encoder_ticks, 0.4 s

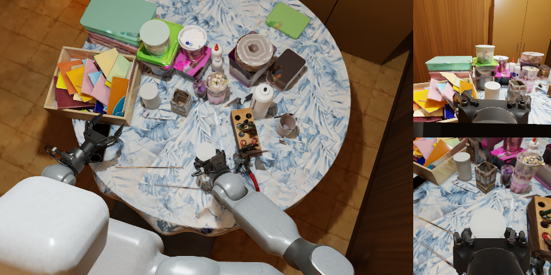R joints 19 15 -87 125 80 -23 16, 408 -154 120, 46 40 -79, 66 -75 0, 72. L joints 98 -73 -33 -129 -12 18 3, 415 195 198, 94 -19 -27, -19 -98 2, 89. Camera 89 -260 1391, 29 9 -95, 30 -96 0
2269,2218,1054,3469,2957,1786,2233,72,3159,1213,1672,576,1911,2253,2077,89

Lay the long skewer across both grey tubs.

2281,2480,1057,3342,3017,1804,2244,31,3159,1213,1672,576,1911,2253,2077,89
